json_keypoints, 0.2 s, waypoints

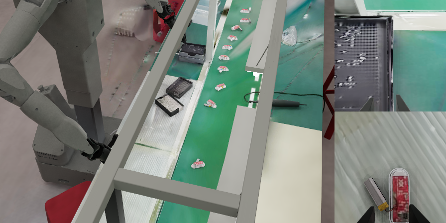R 393 -538 44, 31 48 -82, 84 -55 0, 30. L 515 334 145, 57 -1 -82, -2 -100 0, 19. Base. Head 0 58. Camera 924 -1666 1517, -18 70 -69, 97 25 0
{"right": {"points": [355.3, -595.6, 142.0, 372.0, -524.5, 43.6, 413.6, -551.8, 43.5]}, "left": {"points": [446.4, 335.7, 242.9, 515.0, 314.6, 144.7, 515.7, 353.4, 144.6]}, "base": [0.0, 0.0, 0.000], "head": [0.000, 1.011]}

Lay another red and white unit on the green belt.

{"right": {"points": [363.3, -586.9, 135.7, 380.3, -515.5, 37.6, 421.5, -542.6, 37.4]}, "left": {"points": [446.5, 335.5, 242.8, 515.0, 314.1, 144.6, 515.7, 353.8, 144.5]}}
